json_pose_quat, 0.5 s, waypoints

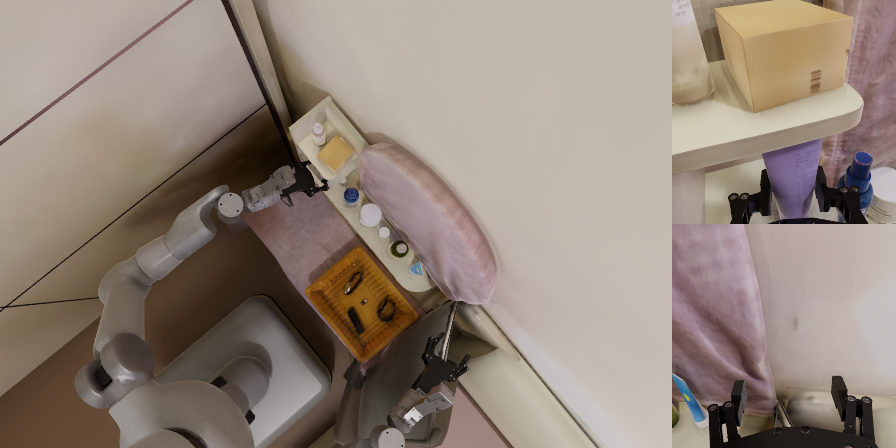R 565 -220 327, 95 16 -26, 16 -99 -2, 71. L 612 304 268, 93 -25 -26, -25 -97 0, 34. Camera 463 77 1577, 7 8 -99, 77 -64 0
{"right": {"position": [0.565, -0.220, 0.327], "rotation": [0.057, -0.790, -0.055, -0.607], "gripper": 0.071}, "left": {"position": [0.612, 0.304, 0.268], "rotation": [0.079, 0.786, -0.101, 0.605], "gripper": 0.034}}

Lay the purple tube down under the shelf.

{"left": {"position": [0.543, 0.323, 0.268], "rotation": [0.079, 0.787, -0.100, 0.604], "gripper": 0.000}}
